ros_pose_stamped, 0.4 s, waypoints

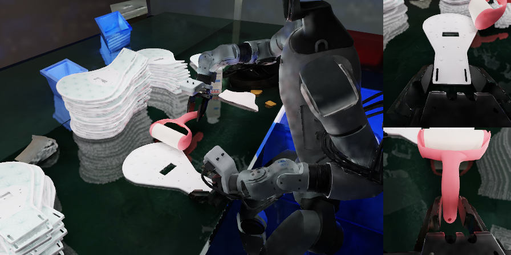R 271 -154 47, 19 44 -88, 89 -46 -4, 28. L 211 105 9, 75 -41 -52, -48 -88 0, 69. Camera 146 632 521, 14 -83 -54, -99 -17 0
right_pose: {position: {x: 0.2713, y: -0.1540, z: 0.0470}, orientation: {x: -0.830, y: -0.500, z: -0.203, w: 0.144}}
right_gripper: {position: 0.0276}
left_pose: {position: {x: 0.2106, y: 0.1050, z: 0.0095}, orientation: {x: 0.845, y: -0.217, z: 0.472, w: 0.124}}
left_gripper: {position: 0.0694}

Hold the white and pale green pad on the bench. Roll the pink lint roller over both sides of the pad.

right_pose: {position: {x: 0.2367, y: -0.2104, z: 0.0876}, orientation: {x: -0.864, y: -0.439, z: -0.217, w: 0.119}}
right_gripper: {position: 0.0160}
left_pose: {position: {x: 0.2111, y: 0.1074, z: 0.0095}, orientation: {x: 0.846, y: -0.216, z: 0.472, w: 0.123}}
left_gripper: {position: 0.0285}
